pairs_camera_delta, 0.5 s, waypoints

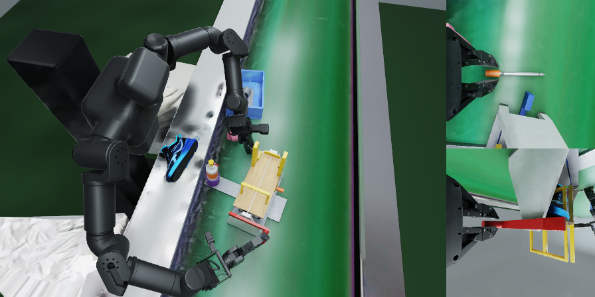R 155 328 996, 86 -44 25, -1 -52 -85, 20. L 148 5 1408, 32 52 79, -15 85 -50, 36. Camera 1197, -1 -52 -86

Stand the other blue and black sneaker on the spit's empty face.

R: position x=+0 y=+0 z=+0 grip=-20 | L: position x=-8 y=-13 z=-19 grip=+2
